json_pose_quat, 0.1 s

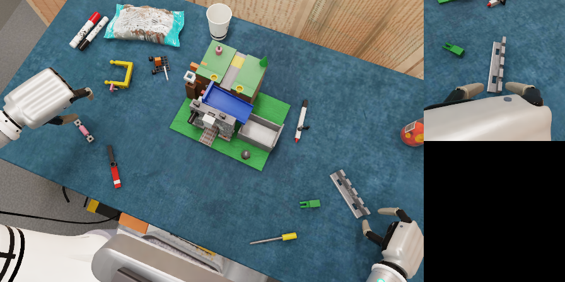R 307 -396 70, 46 48 -75, 82 -56 14, 33, tips -4 70 126, -2 126 133, -9 86 77, -27 86 72, -46 90 69. L 259 327 185, 34 -16 -93, 84 -39 38, 47, tips -2 63 136, -1 131 143, 10 86 85, 28 87 81, 46 93 78. Camera 132 -46 767, 28 11 -95, 39 -92 0
{"right": {"position": [0.307, -0.396, 0.070], "rotation": [0.105, -0.814, -0.458, -0.341], "gripper": 0.033, "thumb": [-0.004, 0.070, 0.126], "index": [-0.002, 0.126, 0.133], "middle": [-0.009, 0.086, 0.077], "ring": [-0.027, 0.086, 0.072], "little": [-0.046, 0.090, 0.069]}, "left": {"position": [0.259, 0.327, 0.185], "rotation": [0.162, 0.828, 0.527, 0.103], "gripper": 0.047, "thumb": [-0.002, 0.063, 0.136], "index": [-0.001, 0.131, 0.143], "middle": [0.010, 0.086, 0.085], "ring": [0.028, 0.087, 0.081], "little": [0.046, 0.093, 0.078]}}

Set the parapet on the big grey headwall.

{"right": {"position": [0.316, -0.411, 0.047], "rotation": [0.163, -0.837, -0.391, -0.348], "gripper": 0.041, "thumb": [-0.004, 0.070, 0.125], "index": [-0.002, 0.125, 0.132]}, "left": {"gripper": 0.055, "thumb": [-0.002, 0.063, 0.135], "index": [-0.001, 0.130, 0.143]}}
